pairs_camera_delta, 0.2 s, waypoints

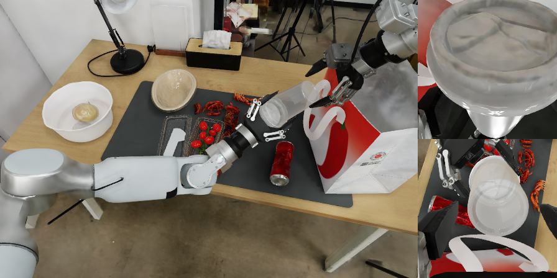R 236 -113 624, -47 29 83, -2 -95 32, 81. L 203 -91 698, 79 -61 6, -62 -79 0, 75. Camera 753, 0 -59 -80

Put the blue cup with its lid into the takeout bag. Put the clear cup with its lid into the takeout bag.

R: position x=-5 y=+6 z=+12 rotation rx=-0.3 ry=+0.3 rz=+0.0 grip=-1 | L: position x=+0 y=+0 z=+0 rotation rx=+0.0 ry=-0.1 rz=-0.1 grip=-2
